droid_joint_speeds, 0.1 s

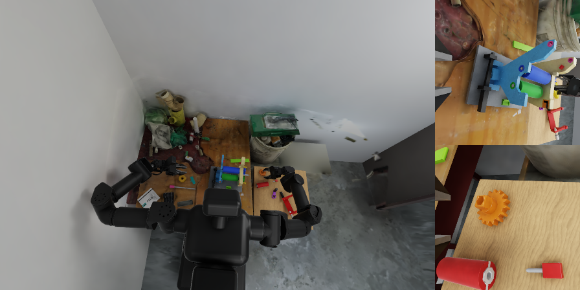R joints -17 -53 27 -77 -170 19 -64, 427 -330 60, 14 50 -85, -95 -19 -27, 39. L joints -77 93 -101 -118 47 1 -44, 339 251 221, 15 -76 -63, -98 -20 0, 30. Camera -85 14 1424, 47 2 -88, 9 -100 2

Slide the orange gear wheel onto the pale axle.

[-0.03, 0.31, -0.29, 0.11, 0.23, 0.02, -0.26, 0.64, 0.00, 0.00, 0.00, 0.00, 0.00, 0.00, 0.00, 0.72]
